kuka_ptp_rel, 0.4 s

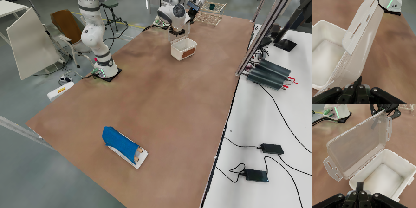R joints 29 12 7 -120 57 129 -113, 408 -53 228, -24 65 -72, 94 34 0, 1. L joints -6 3 -20 -138 -56 123 106, 366 190 195, -31 -65 -69, -94 13 31, 0. Camera 824 -1098 773, -31 50 -81, 87 50 -3

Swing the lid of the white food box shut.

R: PTP_REL {A1 0.90, A2 0.25, A3 0.81, A4 0.36, A5 0.33, A6 1.08, A7 1.05}
R: GRIP(0.2)
L: PTP_REL {A1 -1.72, A2 3.78, A3 -0.98, A4 7.98, A5 7.57, A6 2.45, A7 -2.34}
